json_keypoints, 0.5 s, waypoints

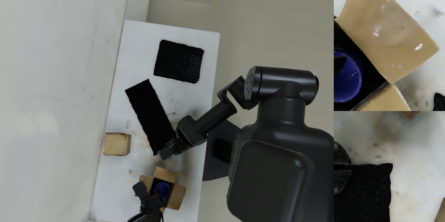R 250 26 22, 35 23 -91, 55 -83 0, 8. L 275 266 84, -5 -4 -100, -76 -65 6, 9. Camera 266 -73 1148, 2 -10 -99, -99 -15 0
{"right": {"points": [207.8, -1.3, 130.7, 242.2, 38.1, 21.7, 257.8, 14.5, 21.8]}, "left": {"points": [280.6, 269.9, 204.0, 264.1, 256.1, 85.0, 286.2, 275.2, 83.4]}}

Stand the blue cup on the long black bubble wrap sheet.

{"right": {"points": [207.8, -1.2, 130.7, 244.5, 34.6, 21.7, 255.5, 17.9, 21.8]}, "left": {"points": [298.7, 281.9, 321.5, 274.0, 260.7, 205.6, 288.9, 273.5, 201.8]}}
